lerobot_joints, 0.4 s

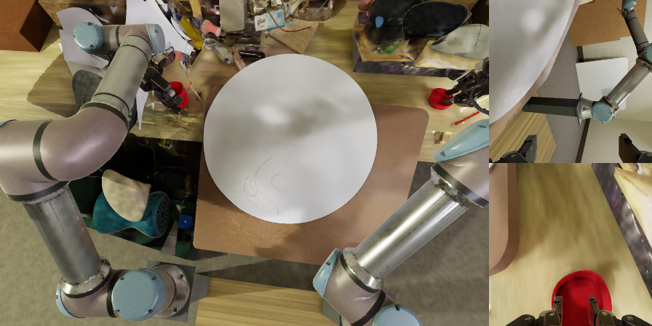R joints 52 -39 59 -100 -64 63, 751 -580 57, 16 42 -89, 97 -23 6, 31. L joints 97 -52 69 -46 -137 -112, 532 310 210, -50 -80 -33, -17 -28 94, 88. Camera 82 0 982, 35 11 -93, 13 -99 -7
{"right_j1.pos": 51.6, "right_j2.pos": -39.5, "right_j3.pos": 58.8, "right_j4.pos": -100.4, "right_j5.pos": -64.1, "right_j6.pos": 62.8, "right_grip.pos": 35, "left_j1.pos": 97.2, "left_j2.pos": -51.9, "left_j3.pos": 69.2, "left_j4.pos": -46.5, "left_j5.pos": -137.4, "left_j6.pos": -111.7, "left_grip.pos": 100}

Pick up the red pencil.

{"right_j1.pos": 52.6, "right_j2.pos": -41.3, "right_j3.pos": 58.5, "right_j4.pos": -99.3, "right_j5.pos": -74.4, "right_j6.pos": 46.5, "right_grip.pos": 34, "left_j1.pos": 97.2, "left_j2.pos": -51.9, "left_j3.pos": 69.2, "left_j4.pos": -46.5, "left_j5.pos": -137.4, "left_j6.pos": -111.7, "left_grip.pos": 100}
